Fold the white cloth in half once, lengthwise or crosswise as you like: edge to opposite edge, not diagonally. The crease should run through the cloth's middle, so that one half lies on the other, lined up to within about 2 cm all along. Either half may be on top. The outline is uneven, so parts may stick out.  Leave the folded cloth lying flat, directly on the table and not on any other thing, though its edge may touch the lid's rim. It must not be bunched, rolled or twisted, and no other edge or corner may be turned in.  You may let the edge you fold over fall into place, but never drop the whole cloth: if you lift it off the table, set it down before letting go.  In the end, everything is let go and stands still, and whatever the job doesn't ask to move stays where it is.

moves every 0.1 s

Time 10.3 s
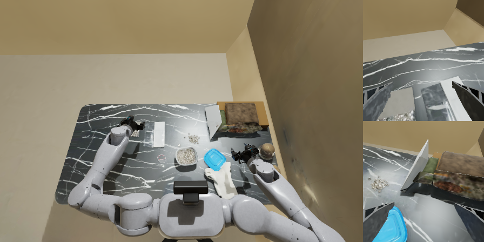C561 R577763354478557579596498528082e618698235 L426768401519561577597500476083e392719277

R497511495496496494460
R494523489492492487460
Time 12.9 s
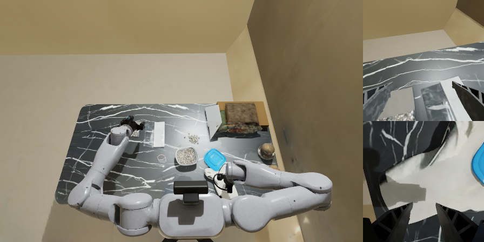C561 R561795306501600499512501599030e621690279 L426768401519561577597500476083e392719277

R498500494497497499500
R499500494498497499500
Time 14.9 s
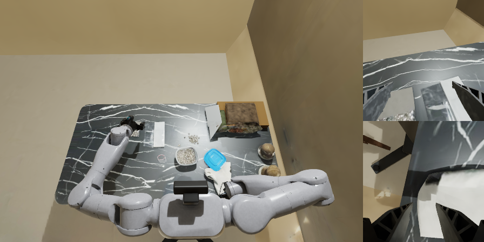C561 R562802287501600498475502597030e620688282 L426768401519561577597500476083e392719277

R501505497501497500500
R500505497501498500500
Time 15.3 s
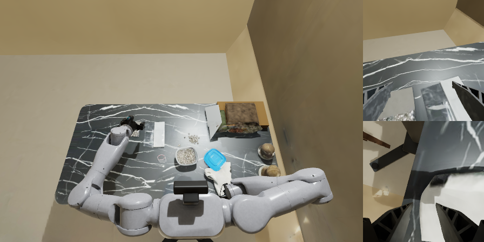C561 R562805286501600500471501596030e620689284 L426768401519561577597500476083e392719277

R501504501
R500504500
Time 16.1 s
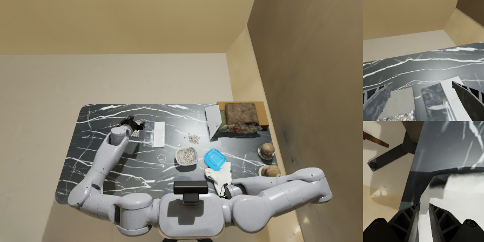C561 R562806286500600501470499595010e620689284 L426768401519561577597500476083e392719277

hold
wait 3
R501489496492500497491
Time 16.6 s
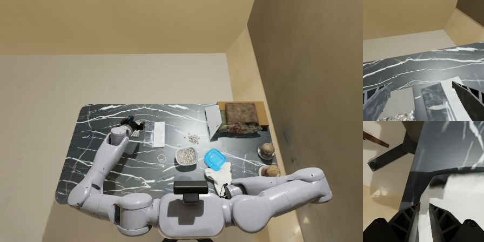C561 R562805285501600497471503596010e619689285 L426768401519561577597500476083e392719277

R502478492484500495491
R501469500485499495491
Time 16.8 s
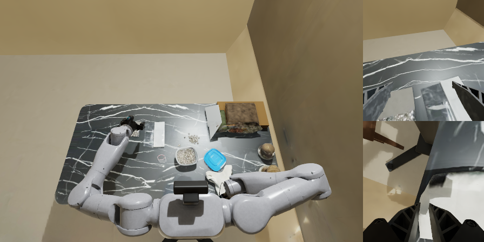C561 R563802282504599486472514595010e619687287 L426768401519561577597500476083e392719277

R501465501485499495491
R498463511489499496491
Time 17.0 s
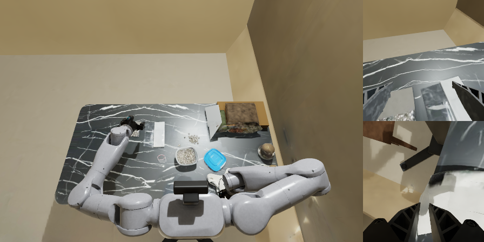C561 R563793281509595471473530591010e617681291 L426768401519561577597500476083e392719277

R496464521493499497491
R493469531497499499491
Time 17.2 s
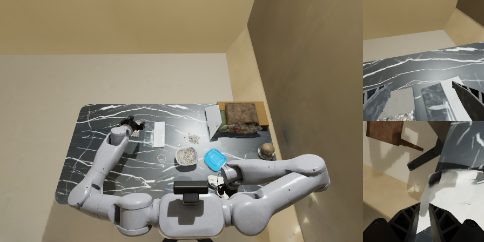C561 R562785285510593465473536589010e615677294 L426768401519561577597500476083e392719277

R492474537499499499491
R491484539499499499491e480482525
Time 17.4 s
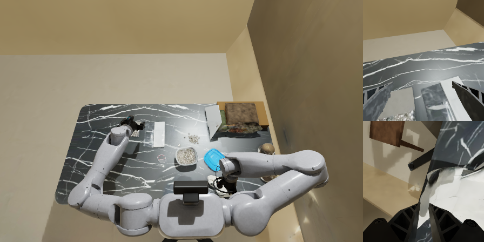C561 R560780291510592463474538589010e612674297 L426768401519561577597500476083e392719277

R490492539499499499491e476486530
R494497531
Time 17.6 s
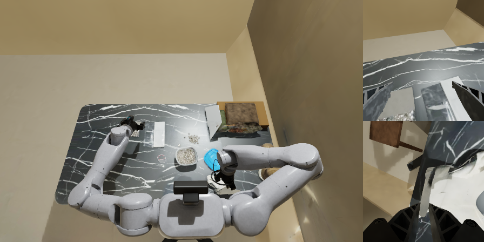C561 R558779297511592463474539588010e608671302 L426768401519561577597500476083e392719277

R494503528497499498491
R492507530494499498491
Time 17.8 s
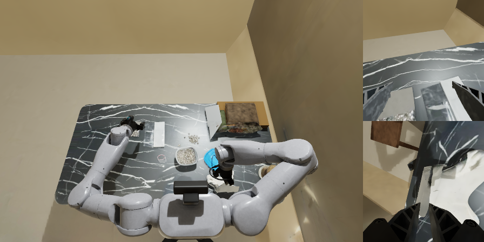C561 R557780304512591459474542587010e603671307 L426768401519561577597500476083e392719277

R493508527496499498491
R492512524495499498491
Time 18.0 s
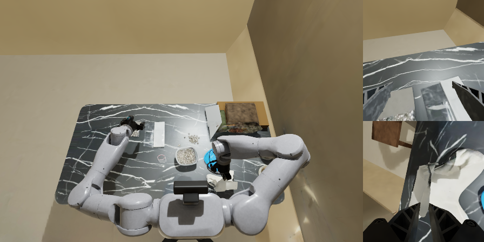C561 R556781308513590458474544586010e600672312 L426768401519561577597500476083e392719277

R491517527493499498491
R493515522495499498491
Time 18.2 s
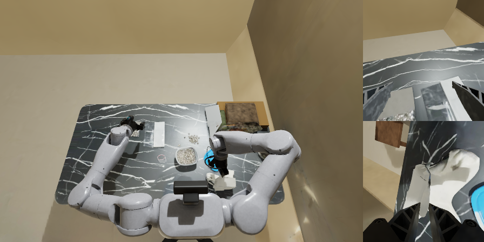C561 R554784314514587453474549583010e594675317 L426768401519561577597500476083e392719277

R494518517495500498491
R495521515495500498491
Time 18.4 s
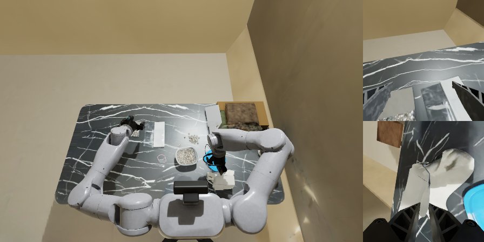C561 R553788318516585449476553581010e588679322 L426768401519561577597500476083e392719277

R495521514496499498491
R496512506
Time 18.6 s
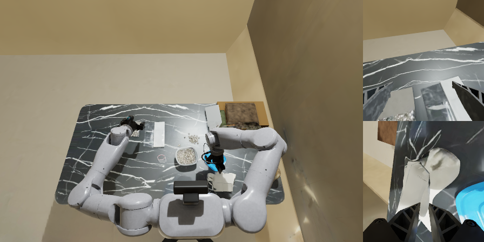C561 R552791320517583448476555580010e585682324 L426768401519561577597500476083e392719277

R497510504
R497512504499500500491
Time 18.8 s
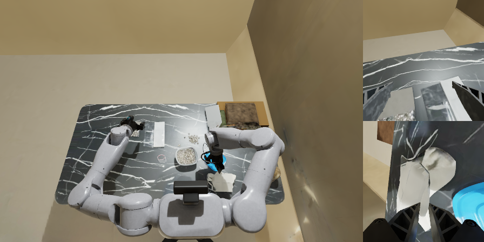C561 R552793322517583447476556579010e583684325 L426768401519561577597500476083e392719277

R498512504
R498510503
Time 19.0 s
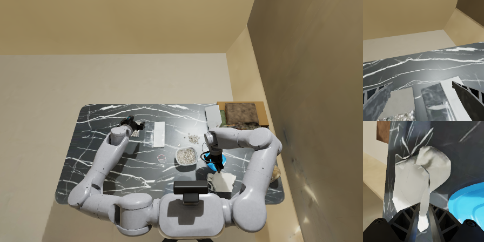C561 R551795322517583446476556579010e582686326 L426768401519561577597500476083e392719277

R498508503499500500491
R498506502e491502504
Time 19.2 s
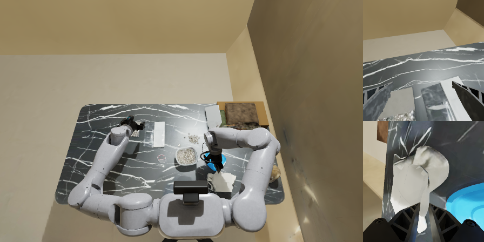C561 R551797323517582445476557579009e581687326 L426768401519561577597500476083e392719277

R498506502e492500504
R501506503
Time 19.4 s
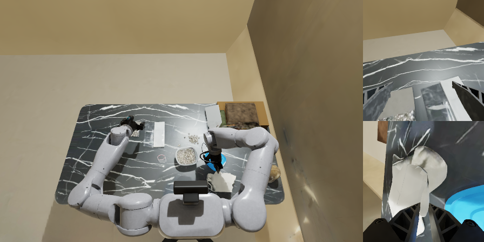C561 R551797323517582445476557578009e579687327 L426768401519561577597500476083e392719277

R501507503
R500508502
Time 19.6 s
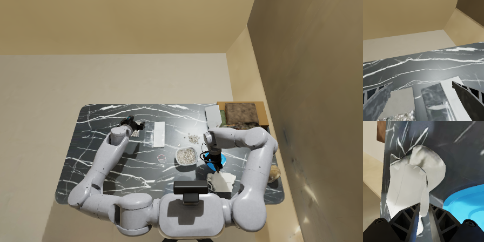C561 R551798323517582445476557578009e579687327 L426768401519561577597500476083e392719277

R500507501
R500505501
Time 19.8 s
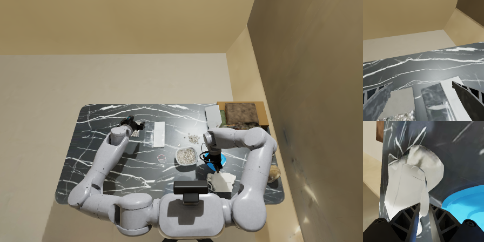C561 R550799323517582445476557578009e578688327 L426768401519561577597500476083e392719277

R501503501
R501502501
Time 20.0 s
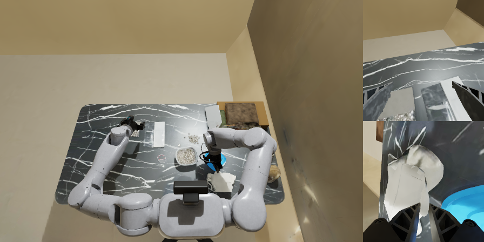C561 R550799323517582445476557578009e578688327 L426768401519561577597500476083e392719277

R501502501
R501502501
R501502501
R501502500
hold
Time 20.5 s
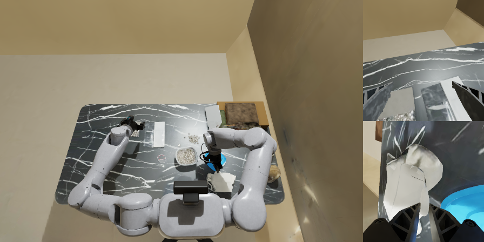C561 R551800324517582446476557579009e578688327 L426768401519561577597500476083e392719277

hold
hold
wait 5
